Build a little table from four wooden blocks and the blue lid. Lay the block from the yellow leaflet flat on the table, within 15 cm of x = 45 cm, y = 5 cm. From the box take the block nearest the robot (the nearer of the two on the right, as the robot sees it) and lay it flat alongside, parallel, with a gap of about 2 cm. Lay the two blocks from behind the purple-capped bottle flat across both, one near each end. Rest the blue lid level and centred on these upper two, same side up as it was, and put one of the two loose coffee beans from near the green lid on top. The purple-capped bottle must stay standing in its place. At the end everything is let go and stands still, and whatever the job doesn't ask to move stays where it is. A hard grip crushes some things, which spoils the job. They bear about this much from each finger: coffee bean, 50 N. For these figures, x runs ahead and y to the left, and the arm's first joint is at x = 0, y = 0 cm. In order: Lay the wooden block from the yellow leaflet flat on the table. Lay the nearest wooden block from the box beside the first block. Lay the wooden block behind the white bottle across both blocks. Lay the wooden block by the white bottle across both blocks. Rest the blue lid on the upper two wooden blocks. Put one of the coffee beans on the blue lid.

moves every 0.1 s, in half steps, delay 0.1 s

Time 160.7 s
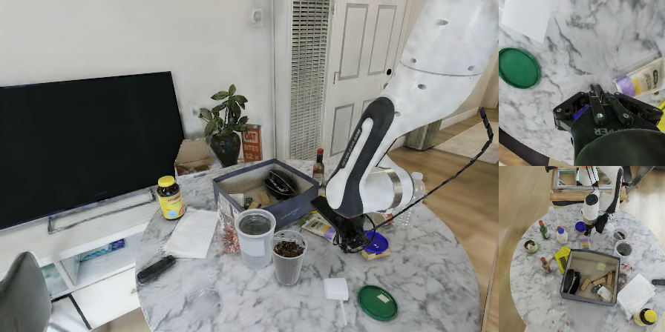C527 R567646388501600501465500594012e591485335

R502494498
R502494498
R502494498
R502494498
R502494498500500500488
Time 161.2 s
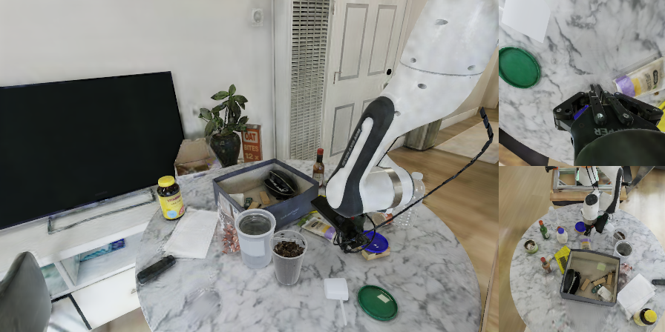C527 R567646388501600500465500594012e591485336

R500494498500500500488
R500494496500500500491
R500494496500500500494
R500494496500500500494
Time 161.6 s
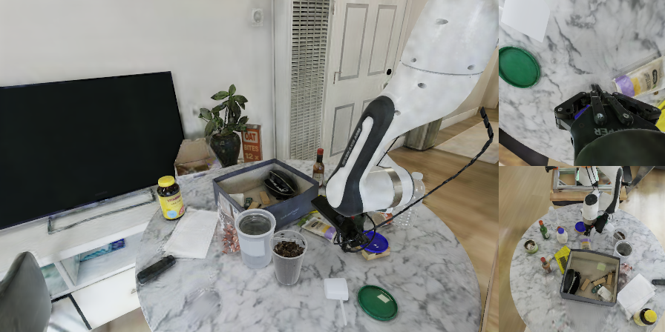C527 R567646389500600500465500594007e592485336

R502496496500500500494
R502498496
R502498496
hold
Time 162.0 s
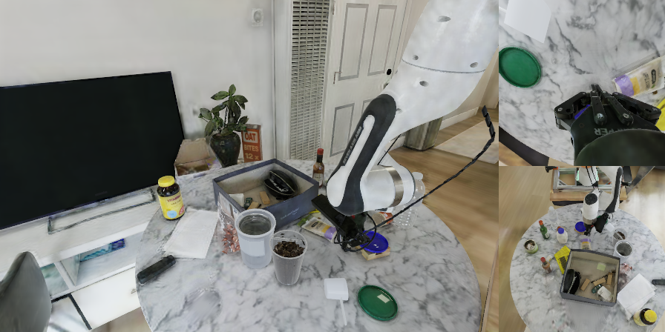C527 R567645388500600500465500594007e592484336

hold
R500480500
R500460500
R504424502
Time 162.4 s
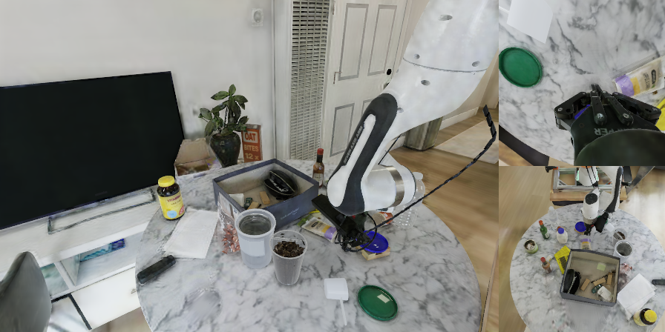C527 R567645388500600501465499594007e593483335

R510394497
R538390494
R563394489
R575436487
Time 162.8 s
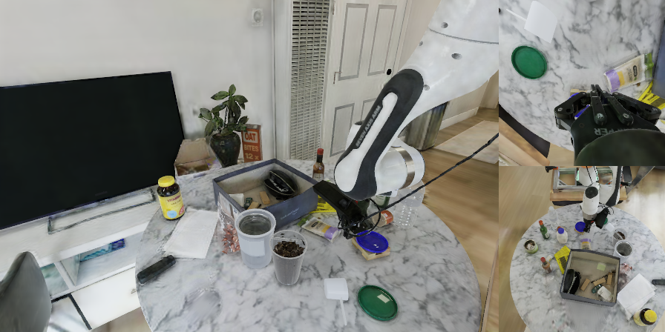C527 R568632390500600502464498593007e599476329

R571472486494502501494
R555498490
R542510497
R529510507
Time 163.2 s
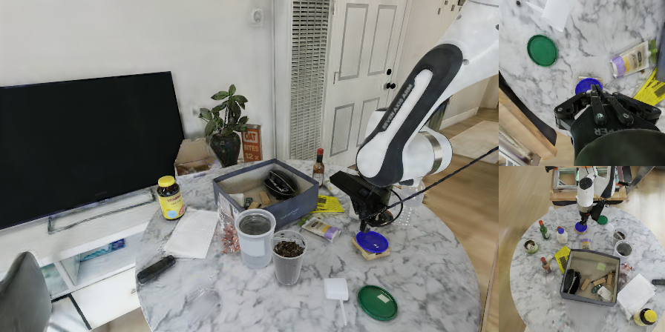C527 R578627387500600500465500594007e607469327

R519510512
R514508515
R512510517
R514512517
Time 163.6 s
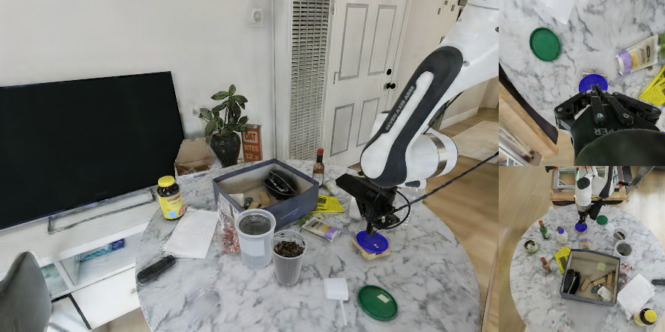C527 R582628386501600498464502593007e608469329

R516514518
R512512519
R508510519
R504510520
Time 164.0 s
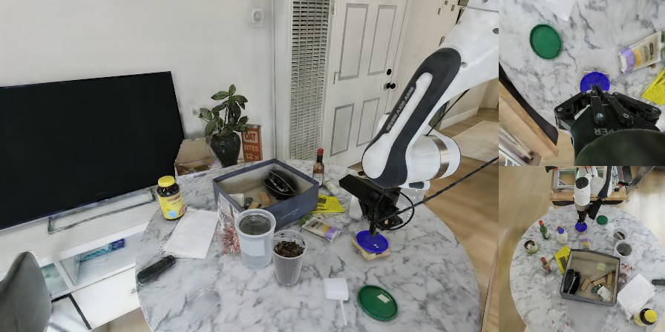C527 R584629386500600498464502593007e608469330

R502508518
R502508516
R502508514
R499506510
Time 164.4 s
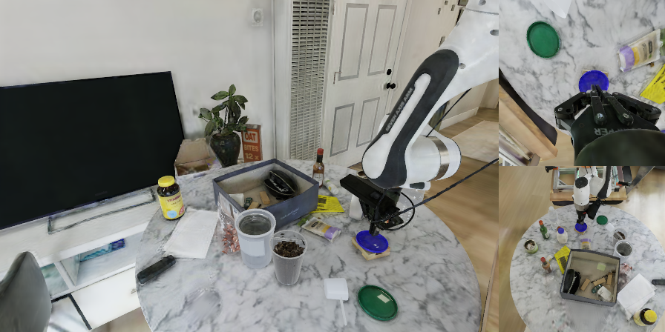C527 R584630387500600499464500593007e608470330

R497504508
R494502505
R496500502
hold
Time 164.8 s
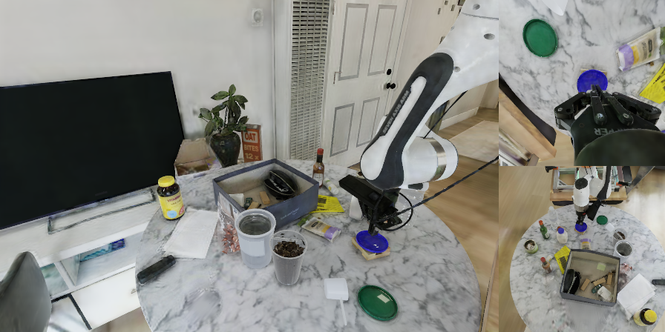C527 R584631388500600500464500593007e607471331

hold
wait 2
R500508498
R500516498
R500522498
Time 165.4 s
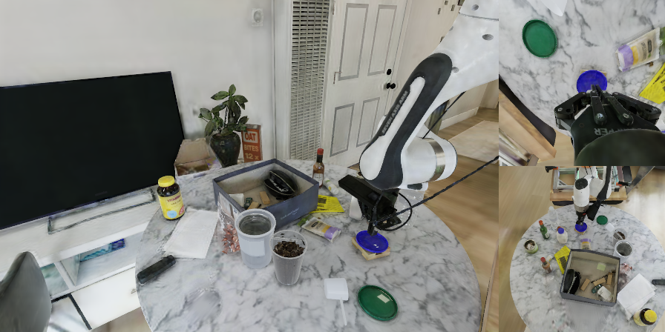C527 R584631388500600500464500593007e607471331

R502520502
R502520504
R500520504
R500518504
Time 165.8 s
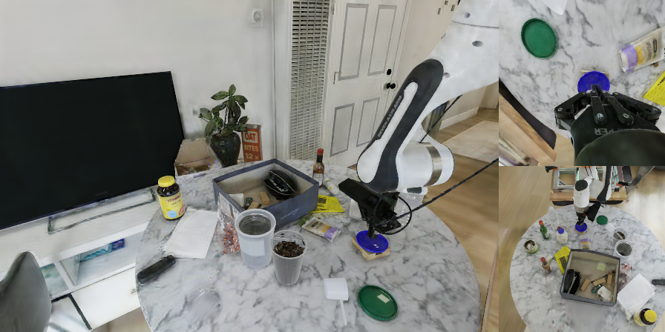C527 R584633388500600499465501594007e605472333

R500516504
R501514506
R501512506
R499510506
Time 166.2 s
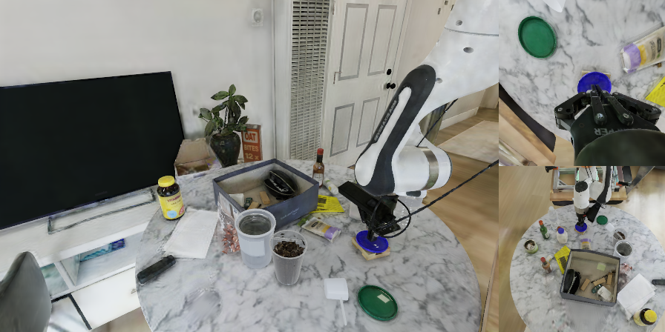C527 R584636388500600499465501594007e604474334

R498508504
R500504504
R500502504
hold
